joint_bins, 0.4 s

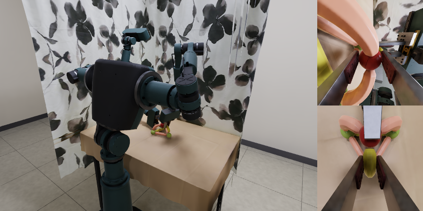R joints 37 118 97 84 65 21 -111, 357 -9 80, 7 35 -93, 98 -17 0, 16. L joints -118 -117 87 -86 -51 102 -3, 368 39 69, -16 -96 -21, -3 -21 98, 33. Camera -573 -728 656, 72 61 -34, 65 -76 0

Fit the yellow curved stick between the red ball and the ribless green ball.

125 128 129 127 130 125 125 7 128 128 128 128 128 128 128 62
